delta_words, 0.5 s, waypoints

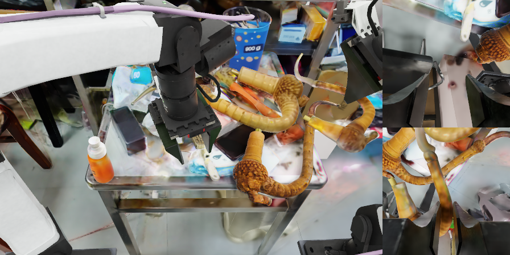R 315 326 393, -28 89 36, 80 1 60, 17. L 15 412 315, 10 99 12, 92 -14 37, 52. Camera 556, 2 74 67, 100 -3 0

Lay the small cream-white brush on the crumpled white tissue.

R right 0 tipaway 0 close 17 L right 33 down 51 away 23 tipaway 5 cw 6 tipleft 1 open 1
